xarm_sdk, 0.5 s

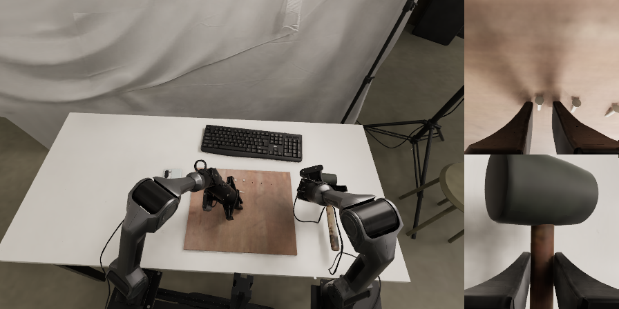R 330 -322 74, 34 -54 -77, -3 -83 56, 19. L 289 -2 26, 0 -48 -88, 100 2 -2, 16. Camera -104 15 946, 56 2 -83, 5 -100 1
right.set_servo_cartesian([329.8, -321.6, 73.8, 143.8, -17.5, 10.2])
right.set_gripper_position(158)
left.set_servo_cartesian([289.5, -1.7, 25.6, -178.9, 28.7, 91.8])
left.set_gripper_position(136)

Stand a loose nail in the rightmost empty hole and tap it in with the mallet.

right.set_servo_cartesian([330.9, -317.9, 79.8, 149.9, -22.5, 8.3])
right.set_gripper_position(0)
left.set_servo_cartesian([287.5, -0.8, 23.7, -178.7, 28.5, 91.8])
left.set_gripper_position(117)
